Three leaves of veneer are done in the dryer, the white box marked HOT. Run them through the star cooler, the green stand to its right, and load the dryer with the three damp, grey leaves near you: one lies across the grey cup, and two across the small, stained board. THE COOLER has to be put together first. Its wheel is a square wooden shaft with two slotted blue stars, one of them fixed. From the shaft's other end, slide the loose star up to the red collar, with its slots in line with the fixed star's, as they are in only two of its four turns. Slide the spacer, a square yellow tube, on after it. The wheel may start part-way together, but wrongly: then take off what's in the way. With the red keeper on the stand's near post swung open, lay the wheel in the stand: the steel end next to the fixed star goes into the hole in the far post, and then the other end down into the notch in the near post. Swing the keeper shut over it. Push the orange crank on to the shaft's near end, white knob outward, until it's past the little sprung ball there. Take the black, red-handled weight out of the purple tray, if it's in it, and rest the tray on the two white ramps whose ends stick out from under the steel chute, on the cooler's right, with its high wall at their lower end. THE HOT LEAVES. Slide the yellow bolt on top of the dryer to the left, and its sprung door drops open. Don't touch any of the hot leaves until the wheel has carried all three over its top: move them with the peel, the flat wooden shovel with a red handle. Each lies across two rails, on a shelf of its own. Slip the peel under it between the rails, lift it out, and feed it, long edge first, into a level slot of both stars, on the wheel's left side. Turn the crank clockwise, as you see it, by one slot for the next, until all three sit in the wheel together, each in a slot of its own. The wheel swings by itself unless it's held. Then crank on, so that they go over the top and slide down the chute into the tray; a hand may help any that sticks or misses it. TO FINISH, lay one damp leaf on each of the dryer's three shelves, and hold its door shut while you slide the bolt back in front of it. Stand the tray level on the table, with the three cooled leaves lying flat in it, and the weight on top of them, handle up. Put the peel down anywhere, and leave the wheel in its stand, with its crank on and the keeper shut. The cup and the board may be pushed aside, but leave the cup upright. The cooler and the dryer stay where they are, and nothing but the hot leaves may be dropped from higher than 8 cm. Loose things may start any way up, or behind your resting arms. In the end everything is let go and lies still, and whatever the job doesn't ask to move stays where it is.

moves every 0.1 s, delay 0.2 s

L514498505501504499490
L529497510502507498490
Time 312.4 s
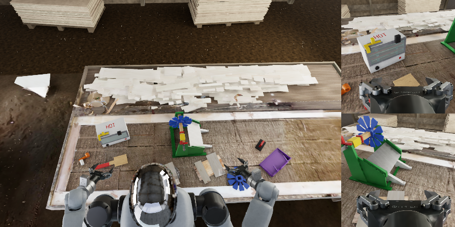C556 R595800358464556575591503541103e576770227 L399798352520558579597499476102e401752205

L537495513503509498492
L525496508502506499500e478492506
L524496508502506499489e474490507
L531498508501509498490
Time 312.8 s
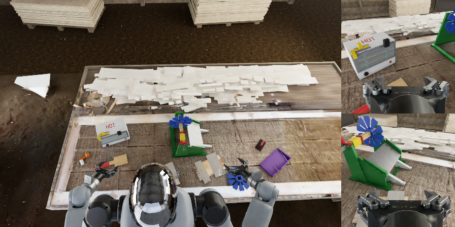C556 R595800358464556575591503541102e576770227 L409797356528555578595497468093e397753208

L537496511502510497492
L523497509502506498500
L523498508502506499489e480498513
L529497510502508499489e473498518
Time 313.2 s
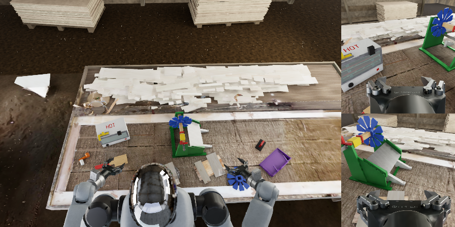C556 R595800358464556575591503541102e576770227 L421796359538553576590496458083e388752213

L536496511502509498492
L523498508502506498500
L523498508502506498489
L529498510502507498489e476503525
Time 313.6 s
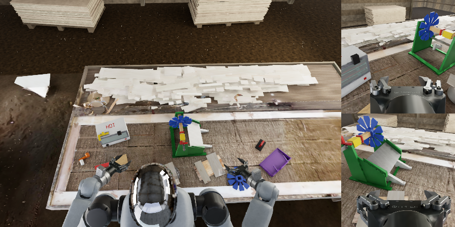C556 R595800358464556575591503541102e576770227 L432794362547549573586495448073e380754220

L535496512502509498492e472503532
L523499507501506499500
L522498508502506499489
L529498510502508498489
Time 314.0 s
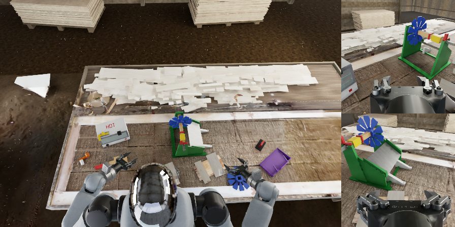C556 R595800358464556575591503541102e576770227 L443793366555546569580495440062e372756229

L534496513503509498492e481508538
L523498508501506499500e483500528
L522499507501506499489
L529498510502507498489
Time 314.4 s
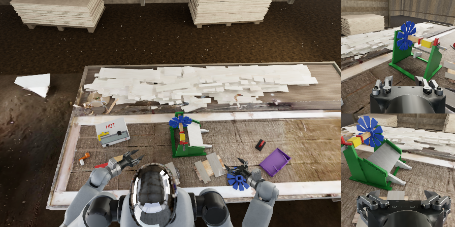C556 R595800358464556575591503541102e576770227 L454792369563542565573495432052e368760240

L534497512503509498492
L523499508501506499500e492505529
L522499508501506499489e493504530
L529498510502508499489
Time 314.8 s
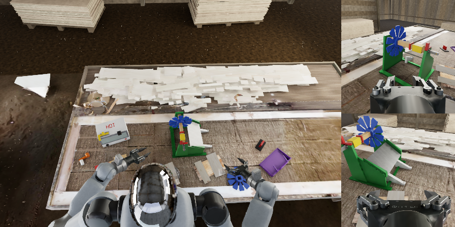C556 R595800358464556575591503541102e576770227 L466790373571539559566495425042e366764252

L534497512503509498492
L522499509502506498500
L522499509501506498489
L529498511502507498489e506511534
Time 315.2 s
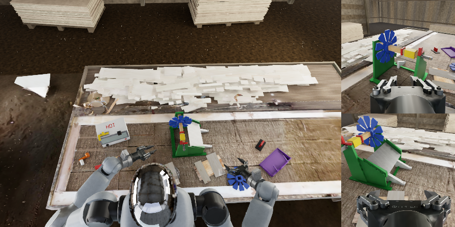C556 R595800358464556575591503541102e576770227 L477789376577536552557496418032e366768265

L535496513502508498492e509512539
L522499508501506499500
L522498509502506499489
L529499510502507498490
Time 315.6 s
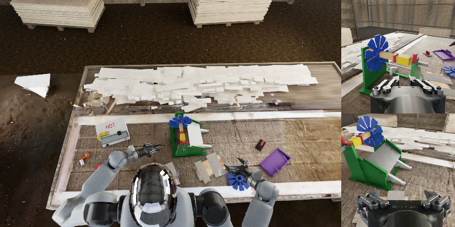C556 R595800358464556575591503541102e576770227 L488788380583532545549496413022e369773277

L533496512502508498492
L522499509501506499500
L518499508501505499489
L518500507501505499490e507501521
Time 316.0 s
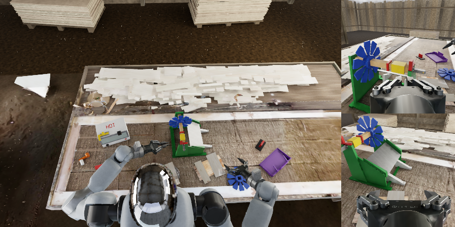C556 R595800358464556575591503541102e576770227 L498787382588530538540498409012e374777286

L517499507501504499495e506500520
L513500506501503499500
L511500503
L509500503501502500500
